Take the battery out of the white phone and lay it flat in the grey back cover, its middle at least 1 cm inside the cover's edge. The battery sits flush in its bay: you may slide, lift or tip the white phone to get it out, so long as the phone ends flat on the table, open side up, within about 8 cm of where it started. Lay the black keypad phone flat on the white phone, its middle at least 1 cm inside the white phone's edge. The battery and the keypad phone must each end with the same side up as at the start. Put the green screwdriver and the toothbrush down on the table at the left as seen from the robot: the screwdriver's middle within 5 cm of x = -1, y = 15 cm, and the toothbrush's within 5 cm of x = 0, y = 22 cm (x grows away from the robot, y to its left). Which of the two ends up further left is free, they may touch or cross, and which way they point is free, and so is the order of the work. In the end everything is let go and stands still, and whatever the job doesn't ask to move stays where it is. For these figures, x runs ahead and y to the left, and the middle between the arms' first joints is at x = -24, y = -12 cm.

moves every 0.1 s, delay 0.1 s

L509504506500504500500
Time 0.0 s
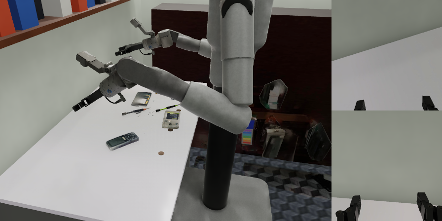C529 R435601589405529509509499600072e577594568 L430604449430559541549498587073e550590411

L519508512500508499500
L536517522499516498500
L548523530499521498500
L555527531499523496500
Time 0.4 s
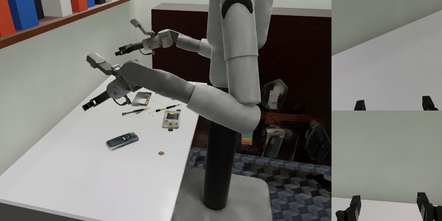C529 R435601589405529509509499600072e577594568 L440608456439559552563498577073e555587407

L556527532499523496500
L555526532499523497500
L556527532499523497500
L555526532499523497500
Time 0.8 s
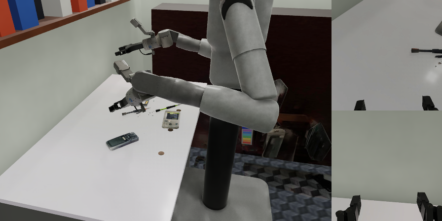C529 R435601589405529509509499600072e577594568 L462618470462562569585495552073e562580399

L555526533500524497500
L555526532500524497500
L555526531499523496500
L554524532499523497500
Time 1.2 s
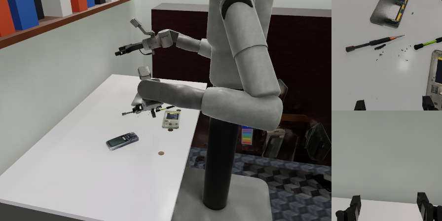C529 R435601589405529509509499600072e577594568 L484628483489563577598492520073e561577395

L553523532500523497500
L541518525500518498500
L528513518500512499500
L513506509500506499500
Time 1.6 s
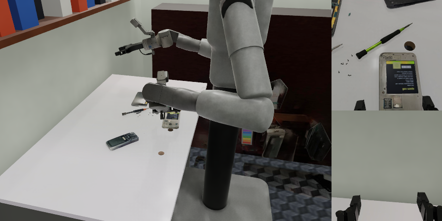C529 R435601589405529509509499600072e577594568 L503636494513564576599489492073e556578395

L504501503e493498497
Le495497496
hold
hold
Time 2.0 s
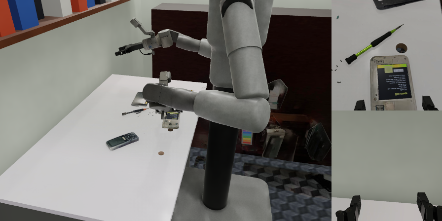C529 R435601589405529509509499600072e577594568 L505637496516563576599488488073e554578395

hold
L501505512
L502510523
L504516532
L504521534
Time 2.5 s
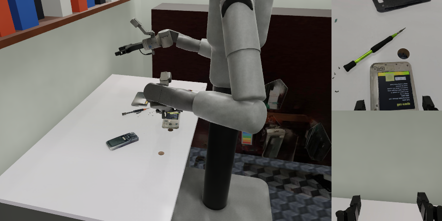C529 R435601589405529509509499600072e577594568 L506640502516564575599488489073e553581398

L504519522
L502515508
L500511501
L500507500
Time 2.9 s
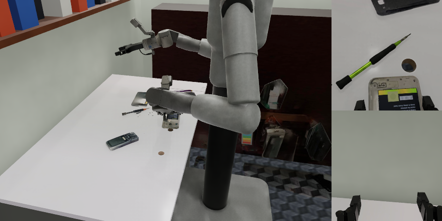C529 R435601589405529509509499600072e577594568 L507647509516563576599489488073e552585404

L501507498
L501507497
L501506497
L501506497
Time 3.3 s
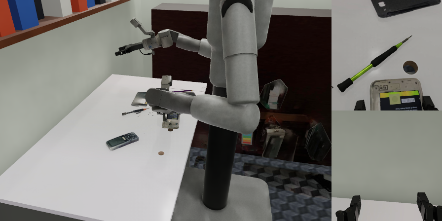C529 R435601589405529509509499600072e577594568 L506647510516562576599489488073e552586404

L501507497
L501507497
L502506496
L502506496
L502506496
L502507496
L502507496
L502506496
L502506496
L503501494
L505495493
L506496494499500502500
L505499499501500505500
L506502499501500505500
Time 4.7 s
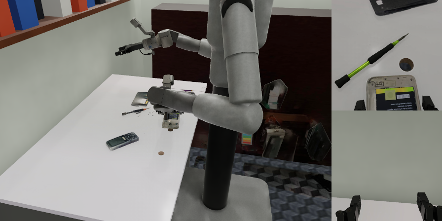C529 R435601589405529509509499600072e577594568 L508646508515564576599491489073e553584403

L506502499500501505500
L505503499500501505500
L506504500501500504500
L505503500
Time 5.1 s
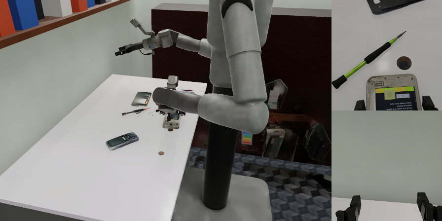C529 R435601589405529509509499600072e577594568 L509647508510564576599499488073e556583401

L504503500
L502503500
L502503500
hold
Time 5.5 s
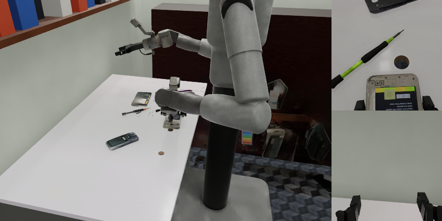C529 R435601589405529509509499600072e577594568 L510648508509564576599500488073e557583401

hold
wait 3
R506500492503495503460 L500501499499500500483
R512499483506490506460 L500501499499500500483
R526503469511482510460 L500500499500500500484
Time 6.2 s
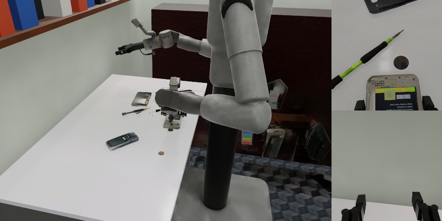C529 R437600587403524505504496600050e580593569 L510648508509564576599500488072e557583401

R534502457515476514460 L500501499500500500484
R540508453517474514472 L496491499500500502484
R540508452517473514489 L491482499500500504490
R540508453517473515500 L475465500502500514490
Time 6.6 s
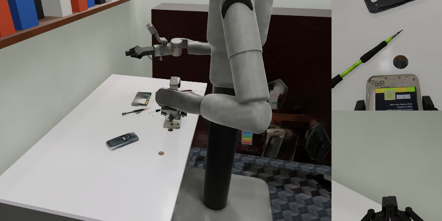C529 R450598569404504474474472592000e593589577 L510646508508564576599501488072e557582400

R538506454517473515500 L464455499503501522490
R538506453517473515500 L458451499504501527490
R537503453516473516500 L456452498504501530490
R537502453516473516500 L463457498505501532490
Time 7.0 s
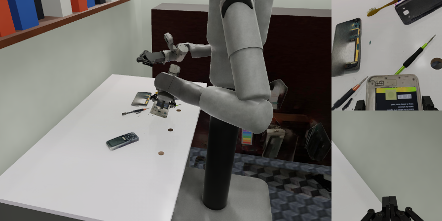C529 R466599548422494438452442566000e595585585 L495630507488561578594533488072e556578396

R537501454517473516500 L469462499505501533490
R534501455517473517500 L477468499505501533490
R532501456516474518500 L480469499505501535490
R515502465513476521500 L483472499505501534490
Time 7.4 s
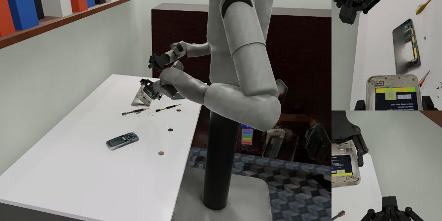C529 R482600529454497411450418528000e588584590 L481615506462542582565576491072e559574391

R499504472510478524500 L482474499505501533490
R488503483506485520500 L486481499504500524490
R492507490506486517500e446468541 L491487499503500516490
R496506496505490510500e463477525 L495492500502500508490
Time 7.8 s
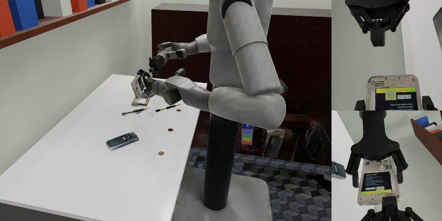C529 R483601519477498403470405509000e574582595 L475606506450519584528596495072e561573391

R498504500503495505500e481487513 L497496500
R499502501 L499496501
L499496501
L499496501
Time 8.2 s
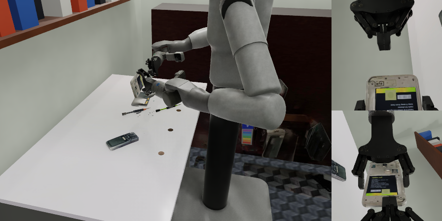C529 R482602518483500401476403504000e565577601 L474605505449516584525597496072e561573391

L499496501
L499496501
L499497501
L499498501
hold
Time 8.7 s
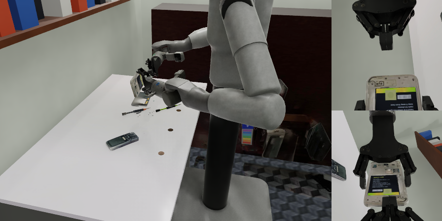C529 R482602518483500401476403504000e565577600 L474605506449516585524597497072e561574392

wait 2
R497501488
R493502476
R492500463e483502494
R492499459500500502500e481501493 L500500500500500502490
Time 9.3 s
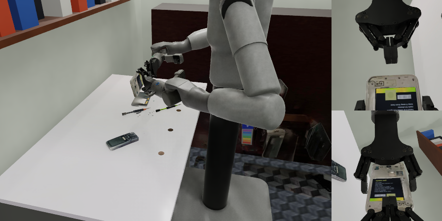C529 R480603512482501402476403504000e563578598 L474604506449516585524597497072e561574392

R495499463501499505500 L500500500500500505490
R497499468500498507500 L500501499501500506490
R497500480500499511500 L501501499502500510490
R497501490501500514500e492498499 L501501499502500515490
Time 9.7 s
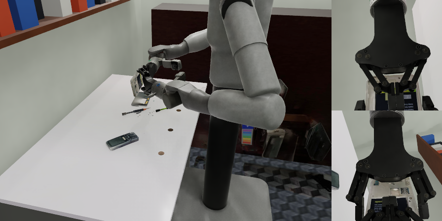C529 R478604499483501401485401502000e558580595 L474604506448510585515599498072e561574392

R498501497502500518500e494495505 L501503500502500518490
R501504499504499522500 L499503499502500521490
R500503500503500523500 L499503499503499523490
R501504500503500524500 L499504499503499524490
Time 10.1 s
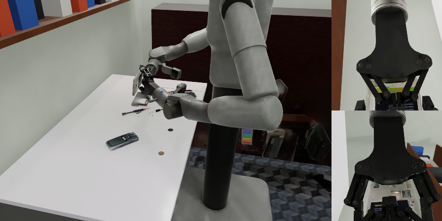C529 R477605497483499401514401498000e556579595 L474603506448491585486599502072e560578396

R500504500503500524500 L500504500503500523490
R500504500503500522500 L499504500503500523490
R499503500503500519500 L498503500503499520490
R499502500503500517500 L498503500502499516490
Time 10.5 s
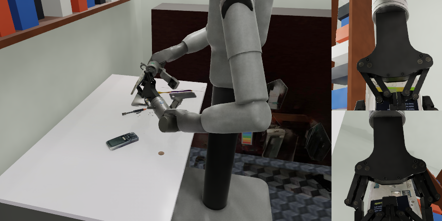C529 R477607497483498401547412494000e555579595 L475603506455469584453588507072e557584403

R499501500502500512500 L498503500501500512490
R500501500501500507500 L498503500501500508490
R500500499500500503500 L499501500500500504490
hold
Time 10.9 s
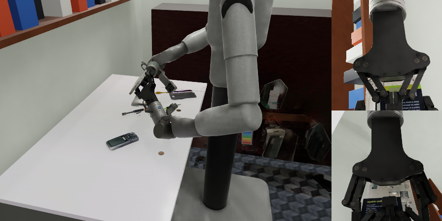C529 R477607497484498401560421491000e555578595 L474604506461461583440579509072e553588408

hold
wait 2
R500499499499500498500 L500500500500500497490
R500499500499500495500 L500500500499500494490
R500498500498500488500 L501500499498500488490
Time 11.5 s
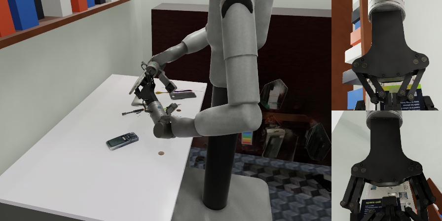C529 R477607497484498401559420492000e555578595 L474604506460462583442581508072e554587407

R501497500498500483500 L500500499498500483490
R501496500497500478500 L501499499497500479490
R501496501496500476500 L502498499497500476490
R501496501496500474500 L503496500497500474490
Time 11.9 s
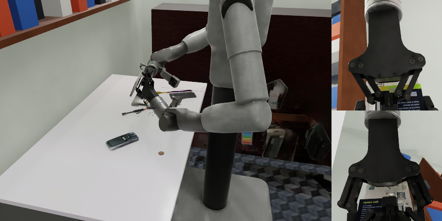C529 R477606497483499401534406495000e555579595 L473605506451479584466594504072e557582401

R501495499496500471500 L502497501496501472490
R500494499496500470500 L502496500496501471490
R500494500496500471500 L502495500496500471490
R501494503496500472500e495491510 L502495501497501472490
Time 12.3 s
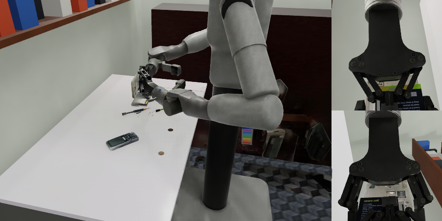C529 R476604497482500402491400501000e556579595 L473606506447507584510599498072e560575393

R502494506496499471500e492484517 L501495501497501472490
R510496530498499475500 L499499500496500469490
R517493551498500479500 L498500500496499466490
R516499554501507478500 L503508498497494466490
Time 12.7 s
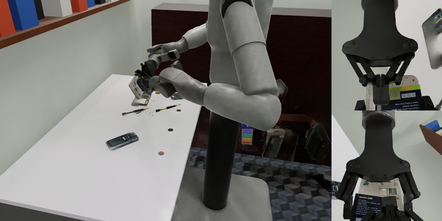C529 R479601505482500402452412508000e557573602 L475607506458536583556583493072e558573391

R513503545503513477500 L508515496499490467490
R515509535505518474500 L515524495501486466490
R513514530507521473500 L516528494500484467490
R514513527506522473500 L525535492503479471490
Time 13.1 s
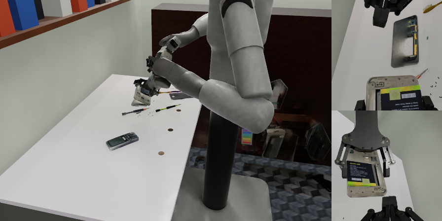C529 R481603524462514409428434520000e570558616 L479616503469557576590544504072e558578396

R513513527506523472500 L529541490506474475490
R515517520508522472500 L539550488507471477490
R515519513509520473500 L540554485506470480490
R517527496511517472500 L534550489505478485490
